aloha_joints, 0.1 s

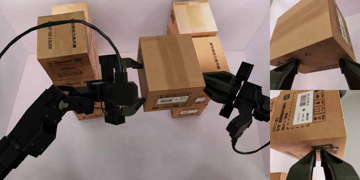R joints -11 -34 35 -99 -68 14, 290 -158 482, 51 85 -15, 26 1 97, 6. L joints -40 -21 10 155 -46 -111, 272 -11 484, 41 -75 -52, -83 -7 -55, 69. Camera 11 1 985, 44 0 -90, 0 -100 0
[-0.697, -0.358, 0.179, 2.711, -0.804, -1.933, 1.00, -0.196, -0.592, 0.611, -1.720, -1.183, 0.237, 0.09]

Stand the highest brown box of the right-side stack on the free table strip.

[-0.606, -0.515, 0.404, 2.619, -0.835, -1.815, 1.00, 0.137, -0.616, 0.751, -1.648, -0.983, 0.167, 0.08]
